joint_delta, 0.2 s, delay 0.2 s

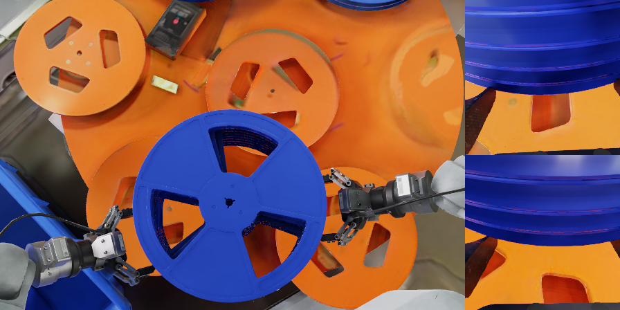R joints -101 43 25 106 12 5 -40, 245 -147 55, 35 73 -59, 91 -43 0, 100. L joints 30 -36 35 -77 -26 -18 62, 339 134 55, -15 -79 -60, -98 19 0, 100. Camera 178 54 1206, 20 -11 -97, -48 -88 0

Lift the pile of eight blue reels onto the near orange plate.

R307486622497536627521500 L515465523400543565451500
